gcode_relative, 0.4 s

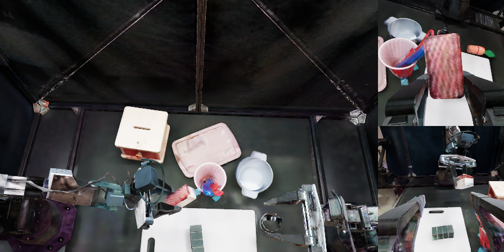R -12 -173 309, -4 100 0, 100 4 0, 61. L 43 47 214, 7 -89 -46, -95 -20 24, 35. Camera -151 2 1050, 45 2 -90, 4 -100 0

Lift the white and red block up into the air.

T2 G91 G1 X-4.3 Y-11.2 Z3.9 A-1.8 B-1.2 C-1.7 S0.0
